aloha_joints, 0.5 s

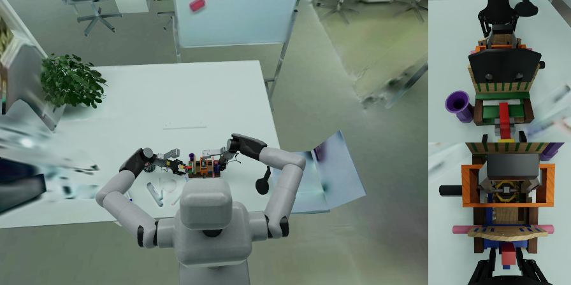R joints 82 33 -108 -82 40 37 45, 441 -71 47, 0 26 -97, 100 -3 -1, 31. L joints -63 46 95 -63 -42 -11 -57, 448 152 25, -2 -71 -70, -100 3 0, 51. Camera -170 4 1345, 51 -3 -86, -6 -100 0
[-1.102, 0.808, 1.663, -1.106, -0.725, -0.188, -1.002, 0.72, 1.435, 0.571, -1.882, -1.429, 0.698, 0.646, 0.780, 0.44]

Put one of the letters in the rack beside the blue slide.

[-1.102, 0.813, 1.663, -1.116, -0.724, -0.184, -0.993, 0.74, 1.437, 0.567, -1.880, -1.427, 0.698, 0.647, 0.779, 0.46]
